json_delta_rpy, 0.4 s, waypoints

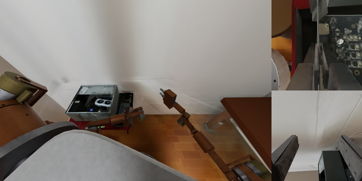R 704 41 276, 64 76 -10, -4 -10 -99, 44. L 396 309 76, -18 54 -82, 95 31 0, 2. Base. Head 23 49. Camera 114 22 919, 60 28 -75, 38 -92 -4

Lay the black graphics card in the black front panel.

{"right": {"position": {"x": 0.0, "y": -0.1, "z": 0.0}}, "left": {"position": {"x": -1.9, "y": 1.6, "z": -11.2}, "rotation": {"roll": 0.1, "pitch": 0.1, "yaw": 0.3}, "grip": 0.00}}
